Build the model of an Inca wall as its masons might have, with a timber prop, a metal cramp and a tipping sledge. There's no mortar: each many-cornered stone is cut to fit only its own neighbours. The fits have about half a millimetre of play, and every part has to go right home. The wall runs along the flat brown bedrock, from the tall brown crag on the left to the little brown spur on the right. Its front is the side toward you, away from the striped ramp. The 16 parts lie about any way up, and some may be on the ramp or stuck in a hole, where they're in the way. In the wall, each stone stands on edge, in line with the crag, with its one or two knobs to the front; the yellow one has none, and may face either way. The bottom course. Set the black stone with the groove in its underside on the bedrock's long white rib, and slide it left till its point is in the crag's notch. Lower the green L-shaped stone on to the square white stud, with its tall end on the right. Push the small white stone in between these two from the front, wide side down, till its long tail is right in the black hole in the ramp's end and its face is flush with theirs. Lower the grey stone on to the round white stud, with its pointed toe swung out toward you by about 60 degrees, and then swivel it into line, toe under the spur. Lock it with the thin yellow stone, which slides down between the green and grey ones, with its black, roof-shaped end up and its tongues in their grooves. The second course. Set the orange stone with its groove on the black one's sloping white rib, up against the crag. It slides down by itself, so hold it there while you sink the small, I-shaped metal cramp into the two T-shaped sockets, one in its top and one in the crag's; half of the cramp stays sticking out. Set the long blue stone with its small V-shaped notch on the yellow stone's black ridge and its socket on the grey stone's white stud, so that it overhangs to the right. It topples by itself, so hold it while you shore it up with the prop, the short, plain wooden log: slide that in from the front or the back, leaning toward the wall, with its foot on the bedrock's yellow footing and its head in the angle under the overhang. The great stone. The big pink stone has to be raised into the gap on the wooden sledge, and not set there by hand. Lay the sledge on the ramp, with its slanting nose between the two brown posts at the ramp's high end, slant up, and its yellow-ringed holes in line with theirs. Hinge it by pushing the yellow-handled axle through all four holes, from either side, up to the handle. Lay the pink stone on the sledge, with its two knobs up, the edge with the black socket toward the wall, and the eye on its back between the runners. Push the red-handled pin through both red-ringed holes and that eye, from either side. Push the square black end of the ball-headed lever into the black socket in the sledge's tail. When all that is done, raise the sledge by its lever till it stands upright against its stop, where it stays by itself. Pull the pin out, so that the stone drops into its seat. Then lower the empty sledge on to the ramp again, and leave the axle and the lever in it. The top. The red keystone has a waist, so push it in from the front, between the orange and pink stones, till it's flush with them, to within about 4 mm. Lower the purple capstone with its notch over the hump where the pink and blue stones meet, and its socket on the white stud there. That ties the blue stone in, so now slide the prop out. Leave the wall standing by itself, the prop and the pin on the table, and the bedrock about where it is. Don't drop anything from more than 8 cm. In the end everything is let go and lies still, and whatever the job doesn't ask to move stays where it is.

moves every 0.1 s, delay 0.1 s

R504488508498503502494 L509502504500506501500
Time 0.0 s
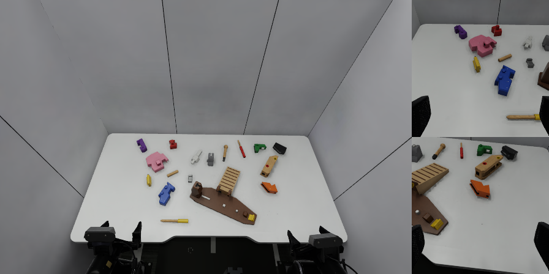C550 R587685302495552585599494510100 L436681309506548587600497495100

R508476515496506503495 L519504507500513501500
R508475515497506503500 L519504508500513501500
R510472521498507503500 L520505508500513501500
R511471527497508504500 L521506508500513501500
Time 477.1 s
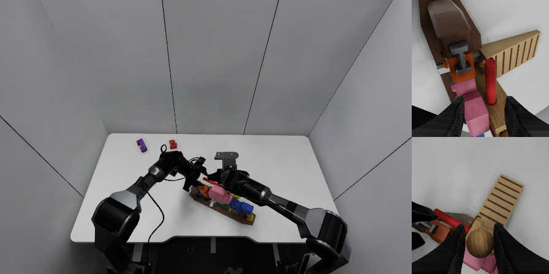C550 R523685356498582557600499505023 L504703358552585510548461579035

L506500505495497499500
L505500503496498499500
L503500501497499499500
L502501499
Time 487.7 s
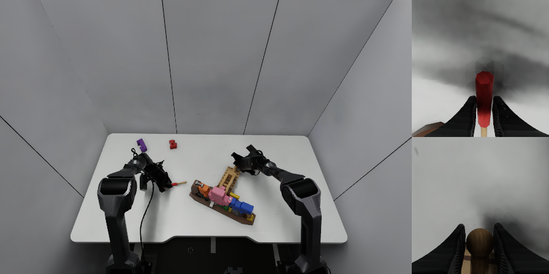C550 R546736398477585548572548450023 L464739370544590497480513597013

R494502502
R494502502
R494502502
R494502502
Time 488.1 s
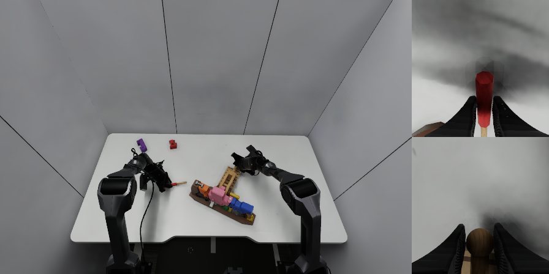C550 R546736398478585548572548449023 L464739370544590497480513597013

R494502502
R495501502
R496501501
R497501501
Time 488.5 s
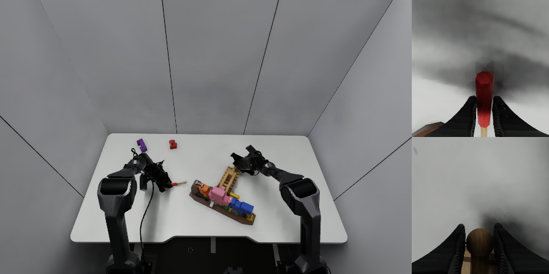C550 R546737398478584549572548450023 L464739370544590497480513597013

R497501501
R498501500
R498501500
hold
R499501500499501501517 L500500499500500500516
R499500500499501501517 L500500500500500500516
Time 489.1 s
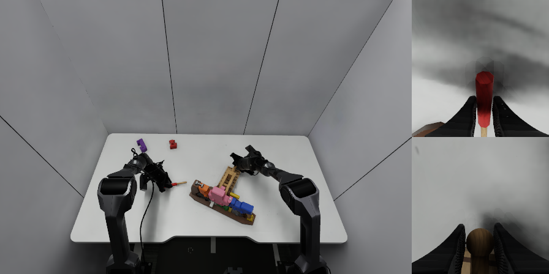C550 R546737398477584549573548451023 L464739370544590497480513597013

R499500500499500501513 L500500500500500500512
R503495501
R503495501
R503496501
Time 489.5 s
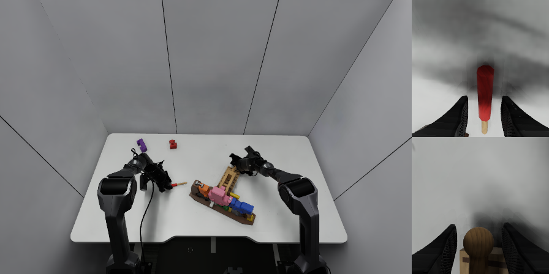C550 R544738398477584548571549449038 L464740370544590497480513597028

R503496501
R506486494 L494488501
R509475488 L487476501
R511465483 L482474508505505505500
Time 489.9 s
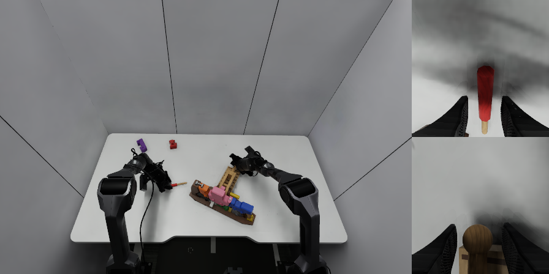C550 R545737396477585547572548449038 L463739370545589497480514597028

R512459483 L480476517510510510500
R511456483504499500500 L483484520511512512500
R511455482505498499500 L487490519510512512500
R511456482506497499500 L490492518510512511500
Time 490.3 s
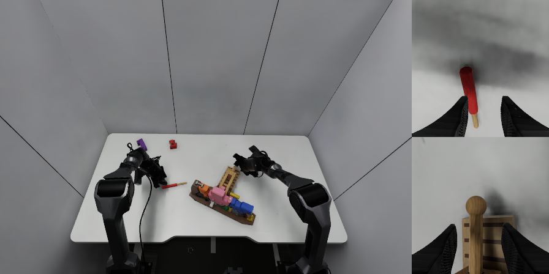C550 R547726389476585546572547450038 L457734374537593500487505599028

R509457480507494498500 L491493519511511510500
R507457479509491497500 L491493521511511510500
R505458478510490497500 L491493522511511511500
R503470486508493498500 L494493516508508508500
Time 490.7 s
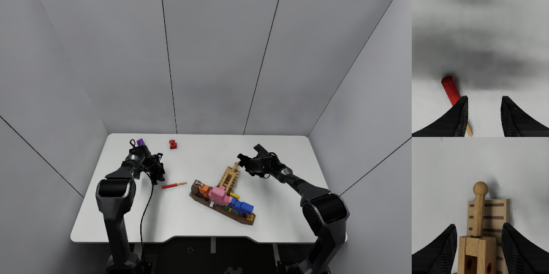C550 R550713381475583549576548457038 L454733379528596505498495600028

R504471485508493498500 L495494516508508508500
R504469479509491497500 L495494518509509508500
R504464474510489496500 L494492522510511510500
R504463471511488496500 L493492524510511510500
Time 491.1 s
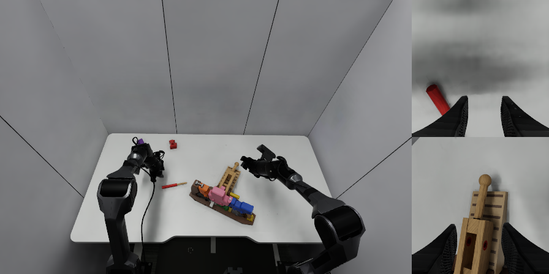C550 R551705375473581552581548468038 L453732383521597511507487599028

R505465469512488496500 L493491524510511511500
R505467468512488496500 L494491523511511511500
R506470467512488496500 L495491523511512511500
R507471466512488496500 L495491524511512511500
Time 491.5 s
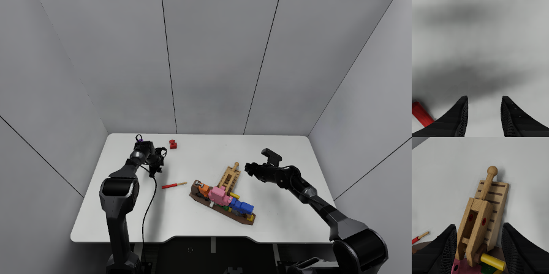C550 R553695364469577556587547484038 L451730389513597518519480596028

R507474467512488496500 L495491523510512511500
R507477465513488495500 L496491524510512511500
R507480463514488495500 L497490524510513512500
R507483468512489495500 L498490523509512511500
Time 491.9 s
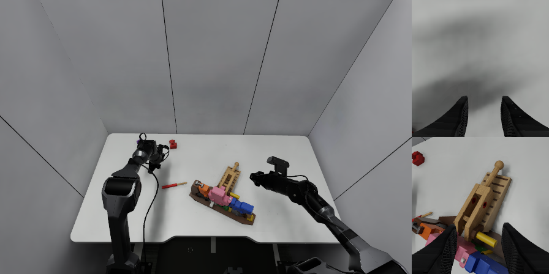C550 R554688353465573559590544499038 L449729394506597525531474592028

R507485467513489495500 L499490523509513512500
R508487464514488495500 L499490524510513512500
R507489469513490495500 L500490522509512511500
R507492469513489495500 L501490523509513511500
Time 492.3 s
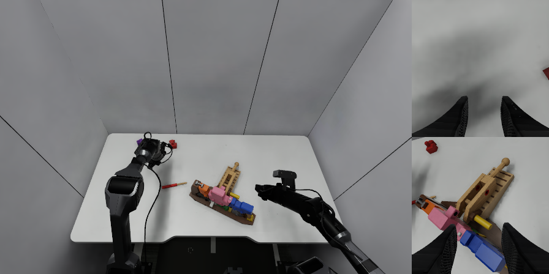C550 R557684339460567563591537518038 L448728401498594533547472584028

R508495466515488494500 L502489524510514513500
R506496473513490495500 L502490521509512511500
R506499472514490495500 L504490522509513512500
R507500468516489495500 L505489524509515513500
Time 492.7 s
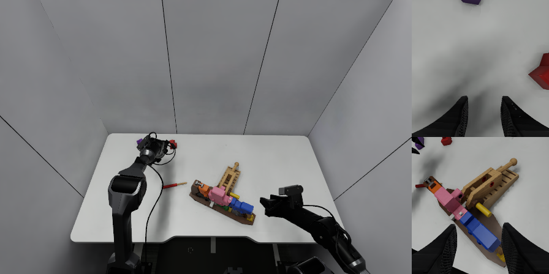C550 R559683328456561566590528534038 L448727406492591540560472575028

R506502477512492495500 L505490520508512510500
R505505477513491495500 L506489521508514511500
R506507474516490494500 L508489522509515512500
R506513471519488492500 L511489525510518514500
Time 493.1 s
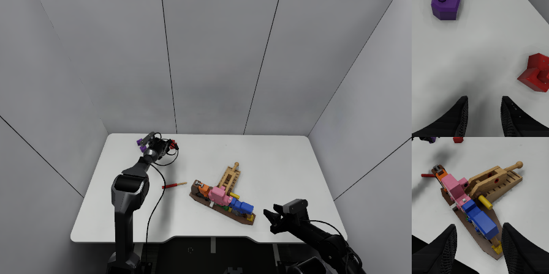C550 R561685319452555568587518547038 L449727411489588547573475564028

R505516472519487492500 L513489525510519515500
R504510483514492495500 L510490519507514511500
R503503494509496497500 L512491519507514511500
R503497501505500499500 L514491520508516512500
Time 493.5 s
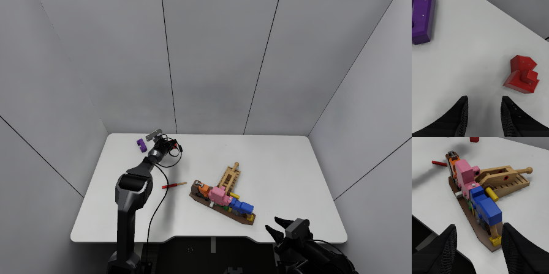C550 R561691310446548569580504559038 L451726416486583554584481550028

R502495503504501500500 L517491521508518513500
R502495503503501500500 L518491519508517513500
R501495503503501501500 L516491517507515511500
R501495503503501501500 L514491514506512509500
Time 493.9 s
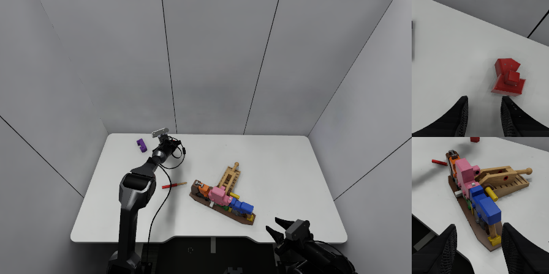C550 R562691310446548570580502560038 L455727421486578561594491533028

R501496503 L513491512505510507500
R500497502 L512491511505509506500
L513491511505509506500
L513491511505510506500
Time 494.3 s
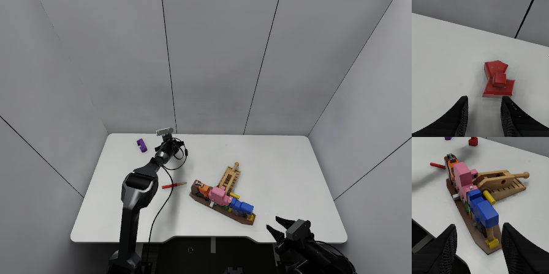C550 R562690310447546571580500560038 L458727423486575564597496525028

L511491510505508505500
L508491508504506503500
L506491507504504501500
L505491506503503501500
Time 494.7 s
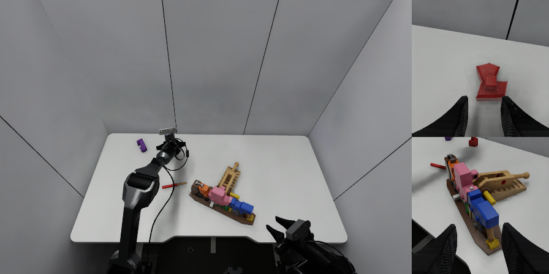C550 R562690310447546571580501560038 L460727424487573567598501518028

L504491505503502501500
L504492505503502501500
L504493504
L503494503
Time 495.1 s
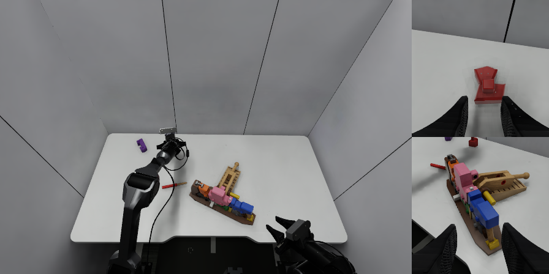C550 R562690310447545571580501560038 L460726425488572568599501516028

L502496502
L501498501
hold
hold
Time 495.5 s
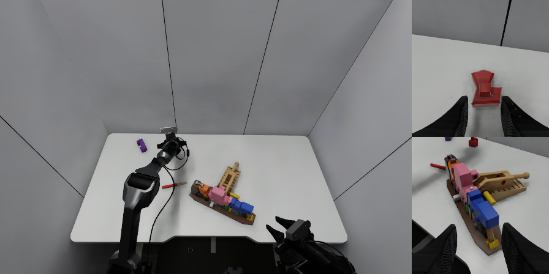C550 R562690310447545571580501560038 L461725426488571569599501515028

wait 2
L499505506500499500510
L498510511500499500509
L497511510
L495514508
L494514508
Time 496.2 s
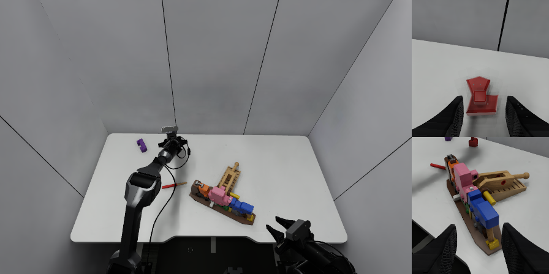C550 R562690310447545571580501560038 L462727429489570570599501515037

L494513508
L494510505
L493509504
L493509504
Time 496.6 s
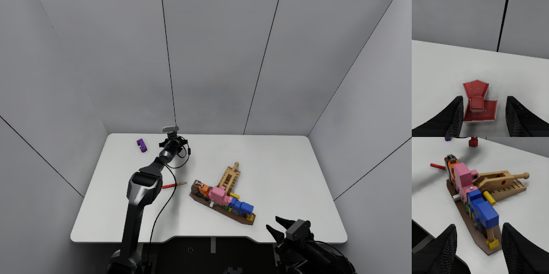C550 R562690310447545571580501560038 L462729432489570570599500515037

L493510505
L493511505
L494510505
L494508502
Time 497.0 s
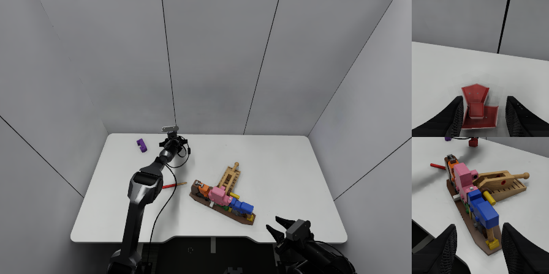C550 R562690310447545571580501560038 L462731434489570570599500515037

L493506500
L493504499
L493504499
L494504499
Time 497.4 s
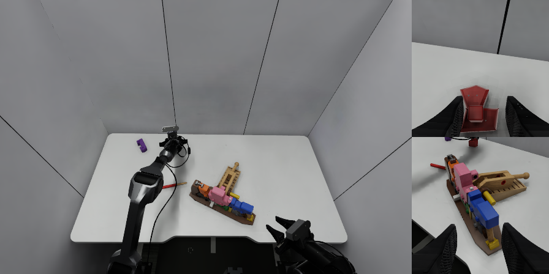C550 R562690310447545571580501560038 L462732434489570570599500515037

L494505499
L494504499
L496503498
L498502499
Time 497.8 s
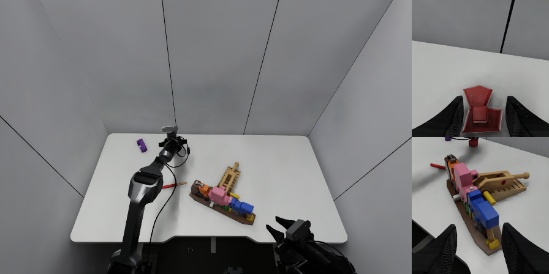C550 R562690310447545571580501560038 L461732434489571570599501516037

hold
hold
hold
hold
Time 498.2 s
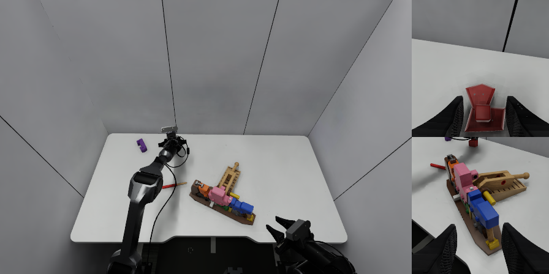C550 R562690310447545571580501560038 L460733434488571569599501516037

hold
L500499500500500500464
L500500500500500500464
L500500500500500500480
L500500500500500500488
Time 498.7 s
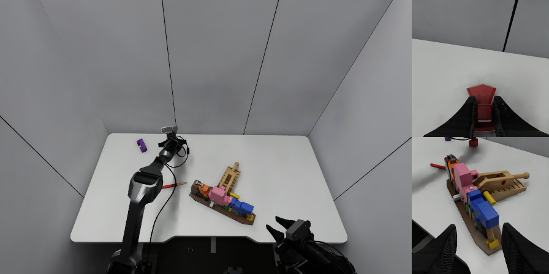C550 R562690310447545571580501560038 L460733434488571569599501516014

L500500500500500500488
L500499500500500500488
L500493500
L499487500
L499482500
L500476500
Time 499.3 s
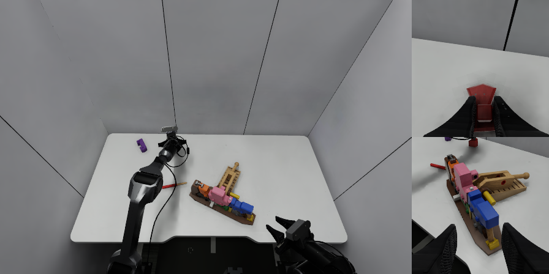C550 R562690310447545571580501560038 L460733433488572568599502516014

L500477501
L500480502
L501485503
L501488502
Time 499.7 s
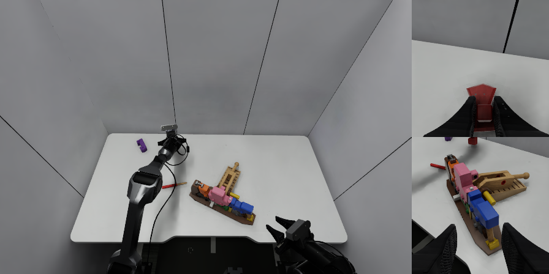C550 R562690310447545571580501560038 L460730433488573567599502516014

L500488502
L500489502
L501490502
L500493501
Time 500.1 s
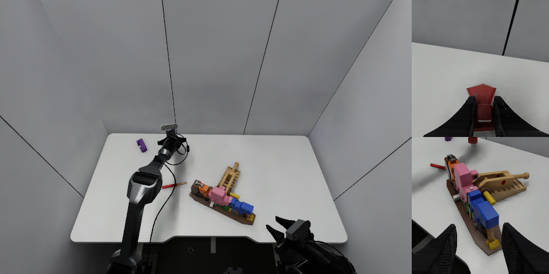C550 R562690310447545571580501560038 L460728433488572568599502516014

L500496501
hold
hold
hold
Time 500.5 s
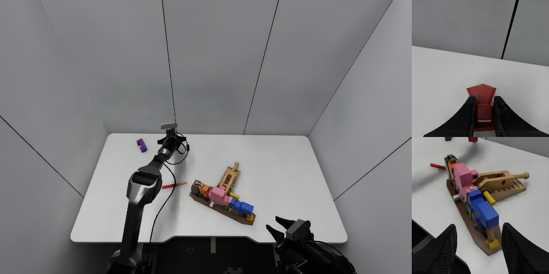C550 R562690310447545571580501560038 L460727434488572569599501516014

L508491494500506504490
L516481487500512509490
L521474481500516513490
L527472478500519516490
L527473477501520517490
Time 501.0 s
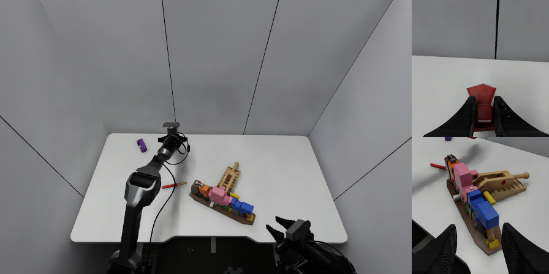C550 R562690310447545571580501560038 L463720430490570570599510505014

L524476475500520517490
L521478474500520517490
L521478473500520517490
L521478472501520518490
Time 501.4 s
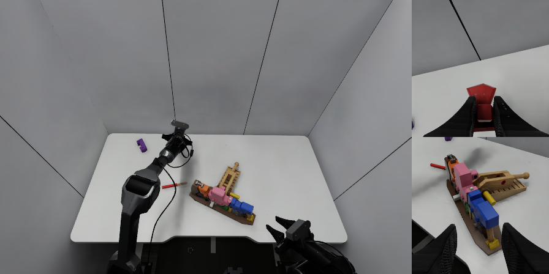C550 R562690310447545571580501560038 L470709423493568573595527484014

L521479471502520518490
L519480470502520517490
L518481470502520517490
L517482470502520517490
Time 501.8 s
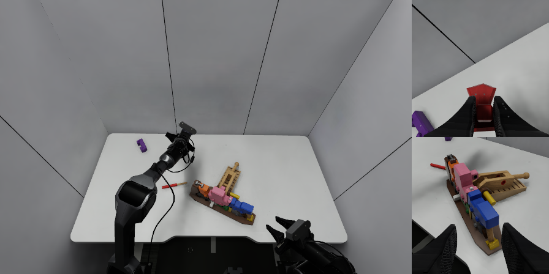C550 R562690310447545571580501560038 L476700413496566575583544466014

L517483469502520517490
L516485468503520517490
L515486468503519517490
L514487468503519518490
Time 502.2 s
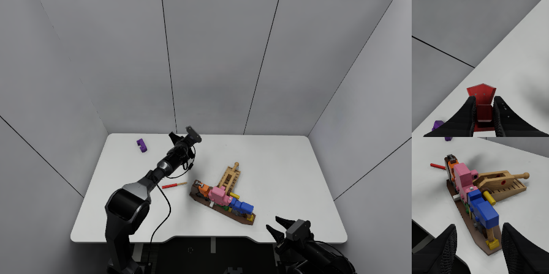C550 R562690310447545571580501560038 L480693404501563578565559451014

L512487467503519518490
L510489466503519518490
L508491466504519518490
L507493466504519518490
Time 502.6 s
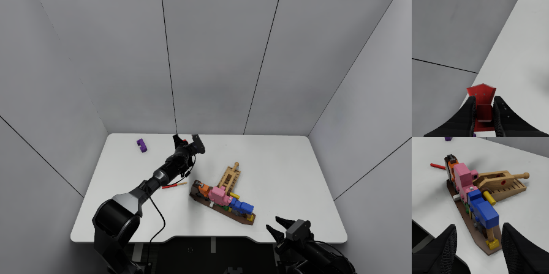C550 R562690310447545571580501560038 L483687395505560580545570444014

L507493466504519518490
L507494466504519518490
L506495466505519518490
L504497466505518518490
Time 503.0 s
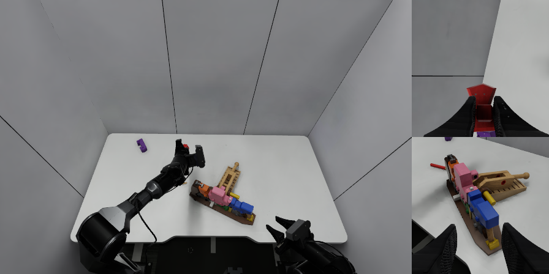C550 R562690310447545571580501560038 L484682382511557581516580442014

L503499467506518518490
L502500467506518518490
L501501467506518518490
L501502468506518518490
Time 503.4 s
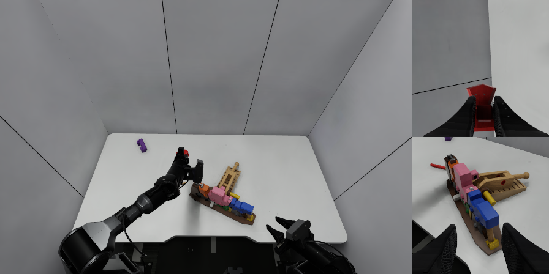C550 R562690310447545571580501560038 L484679371516554583489584447014

L500503468506518517490
L499505469507518518490
L499507469507518518490
L500509471507518518490
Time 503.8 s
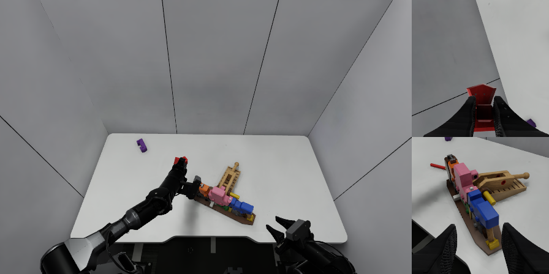C550 R562690310447545571580501560038 L482678361522551583465584458014

L501511472507518518490
L502513475506518519490
L502515476506518519490
L504517479506517519490
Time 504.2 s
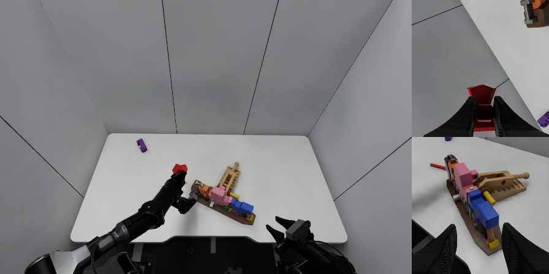C550 R562690310447545571580501560038 L482679353529549583443578474014

L505519480506517519490
L507520482505517520490
L508522484505517521490
L510523486504517521490
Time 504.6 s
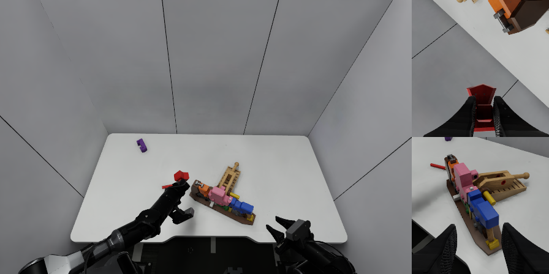C550 R562690310447545571580501560038 L483683347533549580425566491014

L511525487504516520490
L514527489503516521490
L516531491502516522490
L517534493501516523490
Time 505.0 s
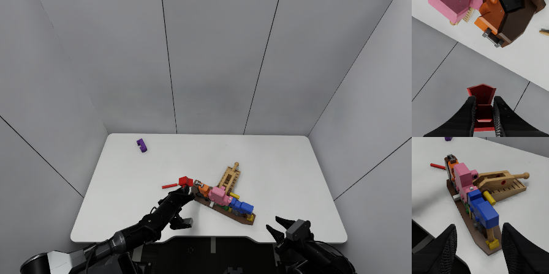C550 R562690310447545571580501560038 L486688343537551578415553506014

L518536493501516523490
L519537493500516523490
L520538493500516523490
L519537493500517523490
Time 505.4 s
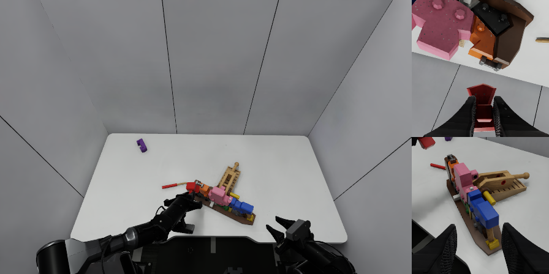C550 R562690310447545571580501560038 L492698341536559572407529523014

L520535493500517522490
L514525495500512515490
L512523496500511513490
L511523498500510513490
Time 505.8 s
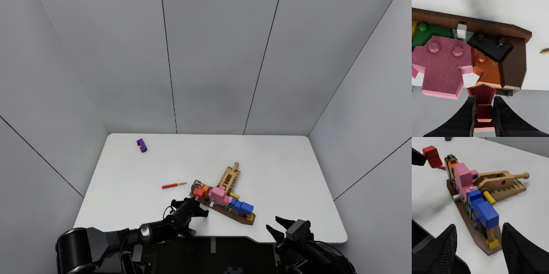C550 R562690310447545571580501560038 L497707339535566567408511537014

L512524498500511513490
L509520498500509510490
L507515501500506507490
L506512504500503505490
